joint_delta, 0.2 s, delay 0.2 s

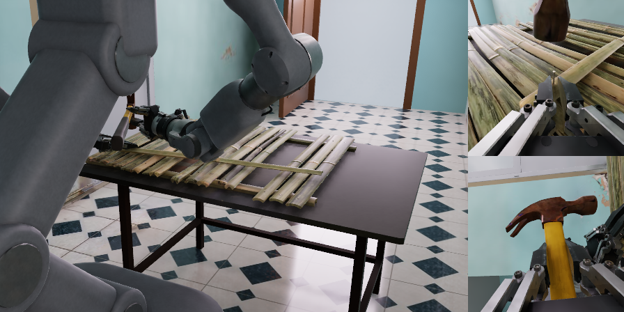R joints -58 59 -35 79 96 -10 -42, 249 137 160, 27 96 6, 7 4 -100, 25. L joints 90 -66 -22 -75 -13 -37 31, 299 165 48, 76 -61 -24, -62 -78 2, 11. Camera -796 -673 483, 86 40 -32, 43 -90 1

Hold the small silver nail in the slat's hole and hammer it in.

R500500500500500500500475 L500496494500501501503498
